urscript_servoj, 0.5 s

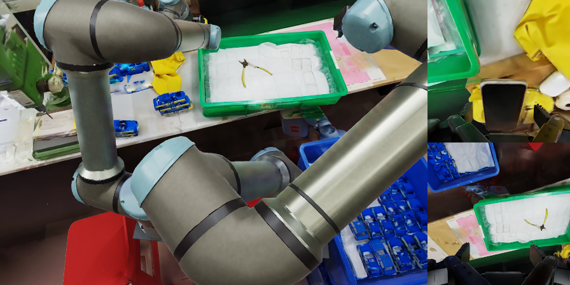R joints 44 -127 110 -95 -71 -41, 371 -286 428, 48 -1 -88, 2 100 -1, 88. L joints 79 -59 97 -162 -85 -7, 774 228 132, 57 -1 -82, 3 100 1, 87. Camera -194 -17 873, 48 10 -87, 10 -99 -5
servoj([0.7674, -2.2212, 1.9120, -1.6513, -1.2322, -0.7106]) # right
rq_move(0) # right
servoj([1.3769, -1.0368, 1.6935, -2.8352, -1.4826, -0.1233]) # left
rq_move(1) # left

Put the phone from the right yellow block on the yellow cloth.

servoj([1.3868, -0.9765, 1.6474, -2.8286, -1.4978, -0.0980]) # left
